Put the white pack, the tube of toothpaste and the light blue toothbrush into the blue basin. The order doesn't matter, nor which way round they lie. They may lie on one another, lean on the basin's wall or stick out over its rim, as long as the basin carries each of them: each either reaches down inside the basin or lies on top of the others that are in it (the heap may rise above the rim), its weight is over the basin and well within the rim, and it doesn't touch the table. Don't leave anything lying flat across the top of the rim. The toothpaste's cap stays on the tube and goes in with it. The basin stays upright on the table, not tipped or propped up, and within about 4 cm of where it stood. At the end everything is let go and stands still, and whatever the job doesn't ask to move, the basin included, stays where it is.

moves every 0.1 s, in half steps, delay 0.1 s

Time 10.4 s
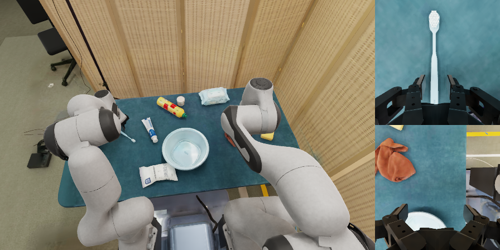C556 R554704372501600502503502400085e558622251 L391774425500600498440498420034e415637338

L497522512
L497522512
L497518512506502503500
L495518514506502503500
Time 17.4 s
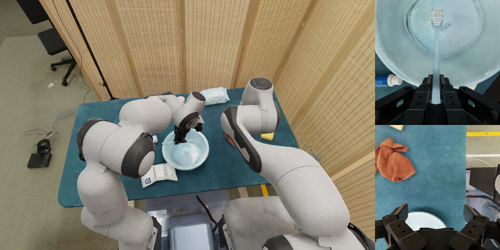C556 R554704372501600502503502400085e558622251 L479752390464592484532496405011e448623318

L504550518507492507490
L502542518508494505490
L502536516508496505490
L500530518508496505490
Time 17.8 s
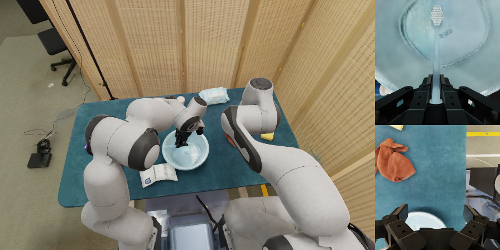C556 R554704372501600502503502400085e558622251 L480760389464591482534496406011e450626323

L498526518510498505490
L498522518510498505490
L498522516510498505490
L499518514508496505490
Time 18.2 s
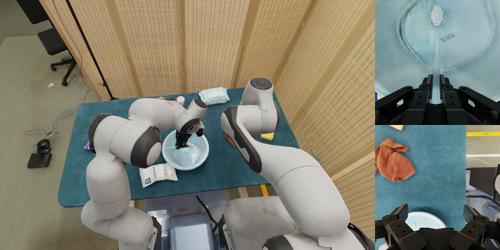C556 R554704372501600502503502400085e558622251 L480764390464591483534496406011e451628326

L499516514508496505490
L497514514508496505490
L498510516508498505490
L498506516508498505490
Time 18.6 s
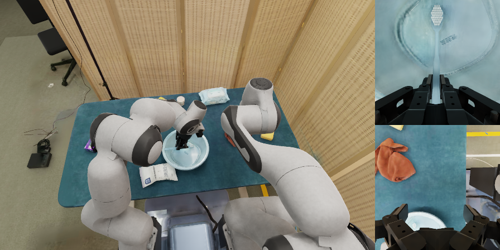C556 R554704372501600502503502400085e558622251 L480766390464591482535496406011e451629327

L498504516510498505516
L498502516510498505516
L498502516510498505516
L499502514508498505509
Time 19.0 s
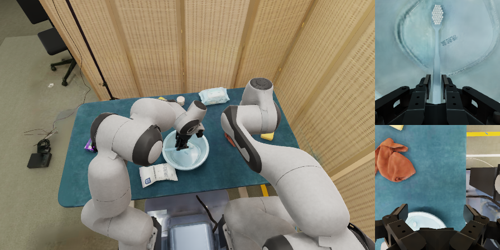C556 R554704372501600502503502400085e558622251 L480767390464592483534496406022e452629327

L499502510506498505500
L501502506
L502500504
hold
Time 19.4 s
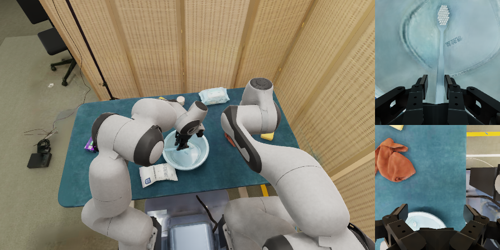C556 R554704372501600502503502400085e558622251 L480767391462591485535500406027e452629327

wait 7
L504468502
L507438507
L496414518496512496500
L484398523491522491500
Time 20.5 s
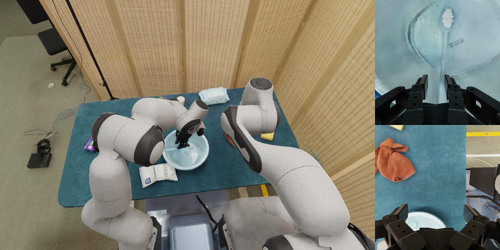C556 R554704372501600502503502400085e558622251 L480764394462591487535501406027e452629327

L467412525487534485500
L452432524484542482500
L444460519482546480500
L445480513482548480500
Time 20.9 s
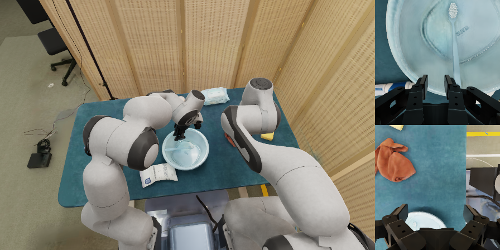C556 R554704372501600502503502400085e558622251 L476753401464593490519497402027e449626323

L449494509484550478507
L455500508486550477507
L457502506488552477509
L457502506490552477500
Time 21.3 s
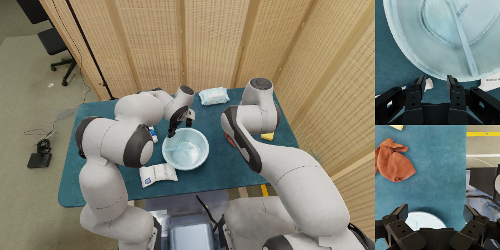C556 R554704372501600502503502400085e558622251 L469753406469595491494488401034e445625323

L457502506492552477508
L457502506492552477500
L457500506492552477507
L457500506494552477500
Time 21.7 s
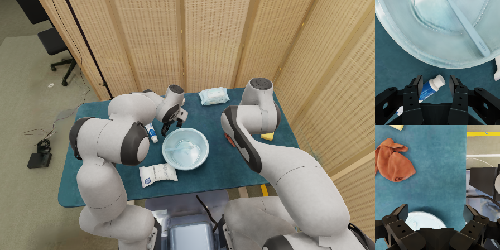C556 R554704372501600502503502400085e558622251 L462755410476597493468486406042e442625323

L459500506496554478508
L459502506496554478505
L459504508498554480507
L459504508498554480500
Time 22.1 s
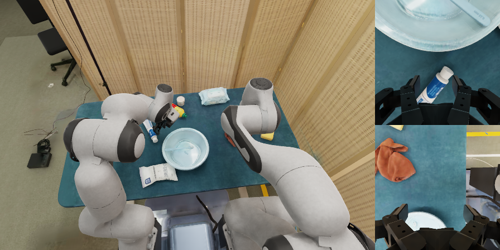C556 R554704372501600502503502400085e558622251 L455756413483599496444487418051e438625324

L459508512500554480506
L460512514500554480500
L458520518502554480500
L460526518502552482500
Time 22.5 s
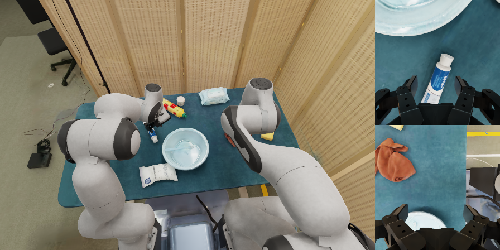C556 R554704372501600502503502400085e558622251 L448757417490600499424492436057e435625325

L471524513501538486500
L481528510501528488500
L491526509501520490500
L495526510503516490500
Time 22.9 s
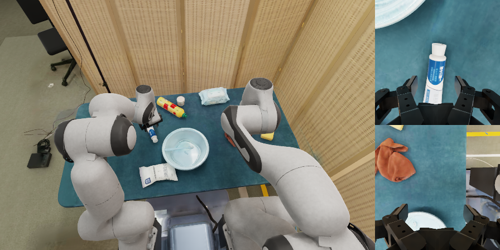C556 R554704372501600502503502400085e558622251 L441761419495600500413495451057e431626327

L497524510503512492500
L497520510501510492500
L495518510501508492500
L495516512501508492500
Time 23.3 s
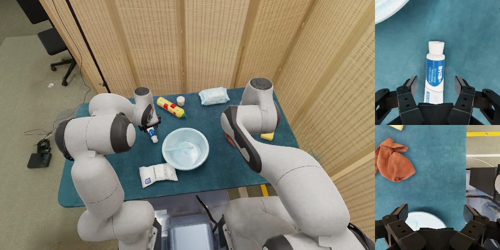C556 R554704372501600502503502400085e558622251 L440764420496600501411497455057e430628329

L495516514503508492500
L497514512503508492500
L501510510503506492500
L503504506501504494500
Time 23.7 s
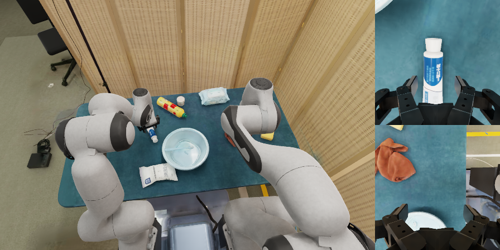C556 R554704372501600502503502400085e558622251 L438767421497600501410498457057e429629331

L505500507501504494500
L506498505501504494500
L506498505501504494500
L504500502
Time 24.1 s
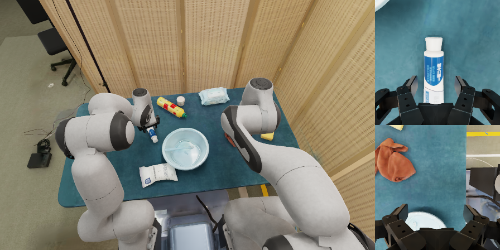C556 R554704372501600502503502400085e558622251 L438767422498600501409499458057e429630332

hold
hold
hold
hold
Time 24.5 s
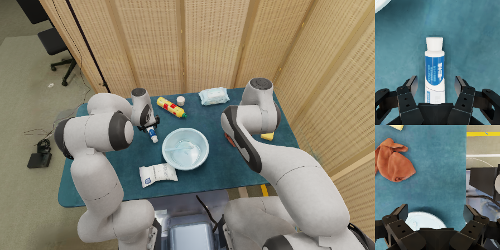C556 R554704372501600502503502400085e558622251 L439767422500600501409500459057e428630332

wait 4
L502518500
L502534500498500500500
L504546500
L502542500
L500538504
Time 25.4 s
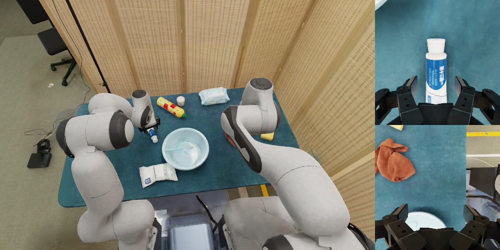C556 R554704372501600502503502400085e558622251 L439771421501600501409501459057e428631334

L498530504
L495524506
L493522505
L493520505
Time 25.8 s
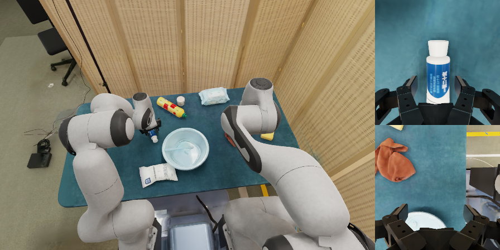C556 R554704372501600502503502400085e558622251 L440776421502600500409502459057e427634337

L492520503
L494516503
L494514503
L494510503
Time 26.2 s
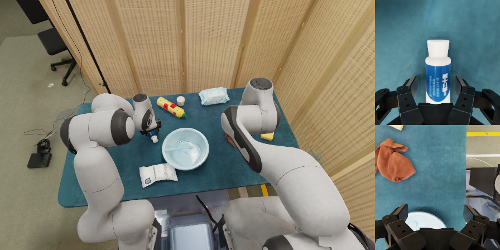C556 R554704372501600502503502400085e558622251 L440778422503600500409502459057e427635339

L494508503500500504493
L494504503499500506493
L494502503499500506495
L494502501
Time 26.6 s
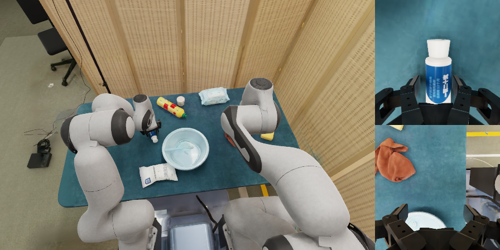C556 R554704372501600502503502400085e558622251 L440779422503600500409502459050e427636339

L494502501
L494502499
hold
hold
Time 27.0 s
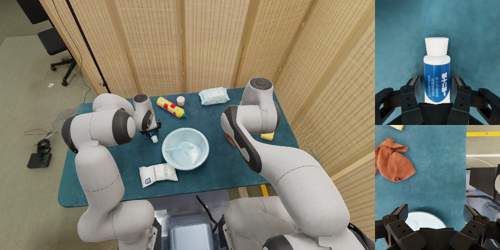C556 R554704372501600502503502400085e558622251 L440779422501600500408501460050e427636340

hold
hold
L500498498500500500460
L500498498500500500460
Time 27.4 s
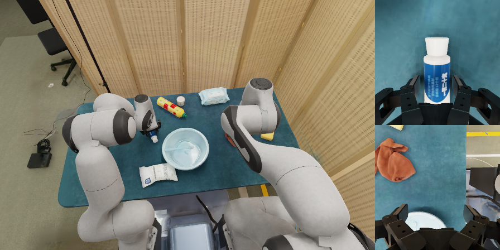C556 R554704372501600502503502400085e558622251 L439779422500600500409500459049e427636340

L500498498500500500460
L500498498500500500461
L500498498500500500463
L500498498500500500463
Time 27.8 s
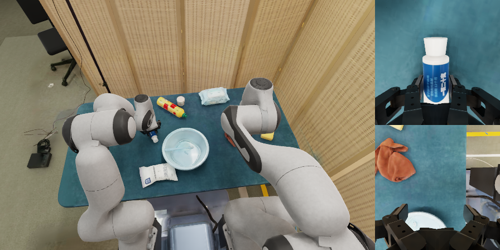C556 R554704372501600502503502400085e558622251 L439779422500600500409500459037e428636339

L500498498500500500463
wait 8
L500474498
L500448498
L503408494500490502490
L509376491498480504490
L522366480497466506490
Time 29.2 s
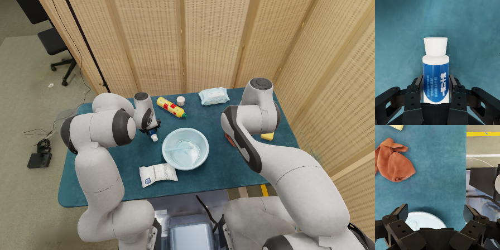C556 R554704372501600502503502400085e558622251 L439774423499600500410499457037e428634337

L535370471497456508490
L554396457499450510490
L565422446499448510490
L568450438499446512490
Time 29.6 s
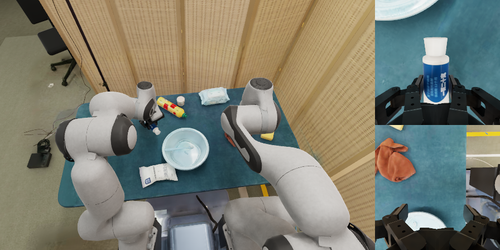C556 R554704372501600502503502400085e558622251 L444756421494600498421494439037e432626327

L564468436501446512490
L558484439501446514490
L556492443502448516490
L553496445502448516490
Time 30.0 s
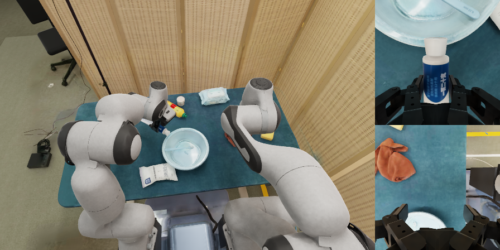C556 R554704372501600502503502400085e558622251 L456752413488599496442489419037e437623321

L553498447504448516490
L553498449506448517490
L555498449506448517490
L557498449506448517490
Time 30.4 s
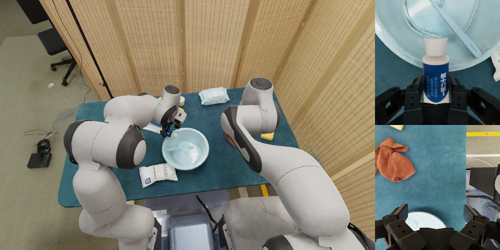C556 R554704372501600502503502400085e558622251 L465753405481598493467487407037e441623319

L557498449508448517490
L561498450508448517490
L563500450508450519490
L569506448510450519490
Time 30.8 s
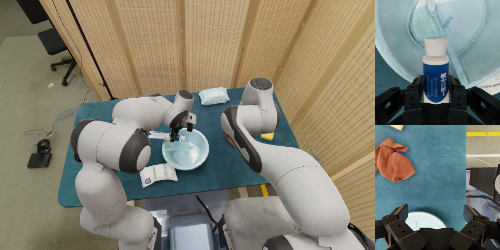C556 R554704372501600502503502400085e558622251 L475754398474596491495489401037e445623318

L573510449510450519490
L577524453510454517490
L574534457508458517490
L563538468507464513490
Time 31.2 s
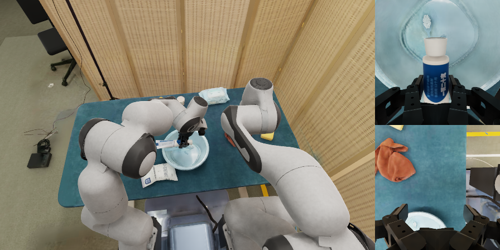C556 R554704372501600502503502400085e558622251 L485755389468594490521497402037e449623317

L548548480503476508490
L533550491499486506490
L524548498498492504490
L520544502
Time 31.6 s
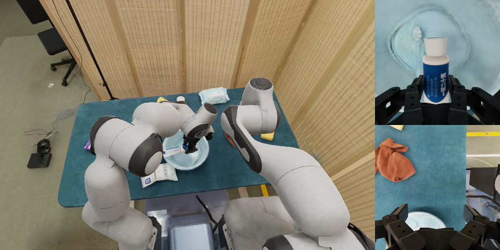C556 R554704372501600502503502400085e558622251 L491761384465593488533501405037e453626321

L522538504
L522532506500498498490
L522530506
L522528506
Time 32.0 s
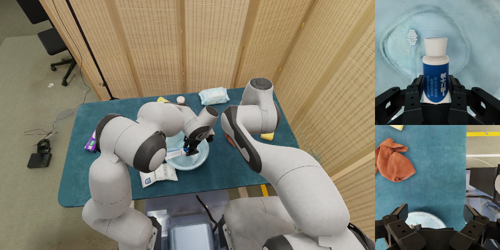C556 R554704372501600502503502400085e558622251 L492765383463592487535500406037e455628324

L522526506
L519524508
L519522510
L517520510
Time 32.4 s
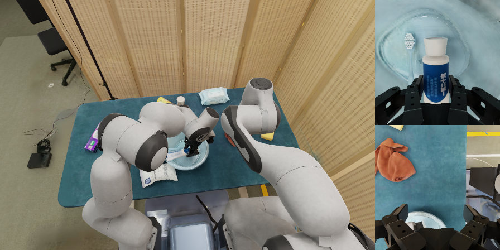C556 R554704372501600502503502400085e558622251 L493768382463592487535500406037e456629325

L515516509
L515514509502500496515
L515512509502500496515
L515512509502500496515
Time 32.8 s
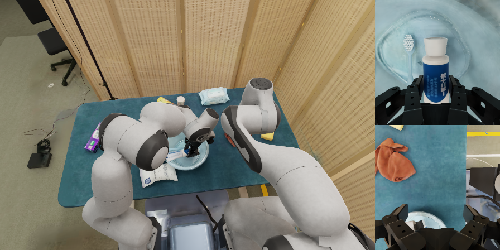C556 R554704372501600502503502400085e558622251 L493768382463592487535501406039e456630326

L515512509500500496510
L511512507
L508510505
L504508502
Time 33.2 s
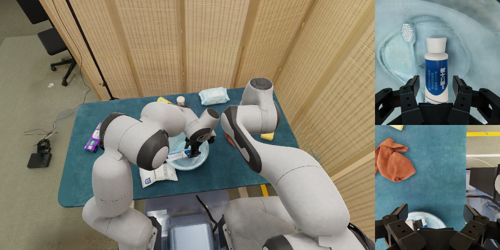C556 R554704372501600502503502400085e558622251 L495769383464593487535501406052e457630326

L502504502
hold
hold
hold
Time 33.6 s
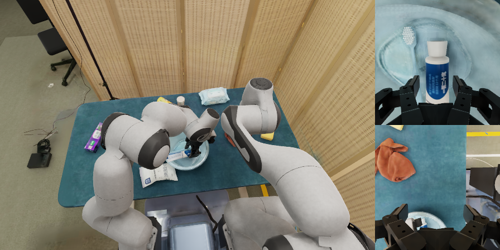C556 R554704372501600502503502400085e558622251 L495770384464593487535501406052e457631327

L500496498
L498498496
L498498496
L498498498
L498498498
L498498498
L498498496
L500498496
L498498496
L498498498
L498498498
L498498498
L498498498
L498498498
L498498498
L498498498
L498498498
L498498498
L498498498
L498496498
hold
R476512496 L502468502
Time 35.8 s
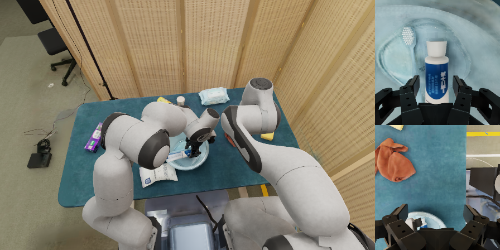C556 R554704372501600502503502400085e558622251 L495770383465593487535500406052e457631327

R450524493 L508440505
R446526493 L508438505
R430534493 L491424505
R422540495 L476420504
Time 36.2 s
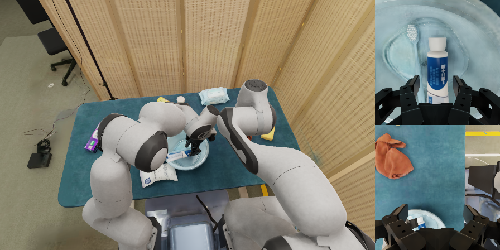C556 R550706370501600501504501400085e558622252 L495764384465593487535500406052e456628324

R414546494 L462416502
R436536496 L464438501
R434536496 L444452497502494500500
R430536495 L426466495504490498500
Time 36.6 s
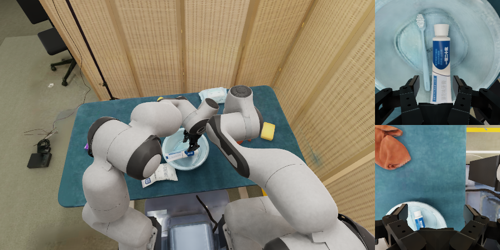C556 R539712369502600501504501400085e559622253 L492753385465593488535501406052e452624317

R418542494 L410470492506486499500
R432534496 L426476493504488496500
R430536495502502502487 L426480495509488495500
R428538495502502502487 L424486497511486493500
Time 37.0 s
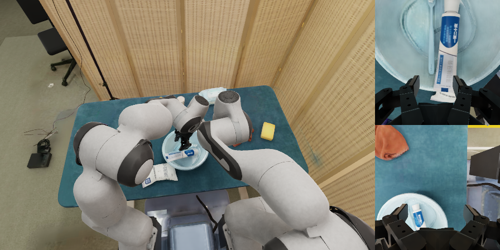C556 R530716367502600501504501400083e558621255 L481748384466593487541502409052e447620311

R418544494502502502491 L414488496511484491500
R432538496 L428492495509486493500
R430538493502502502483 L424492497511486491500
R426540495502504504483 L422490497513484491500
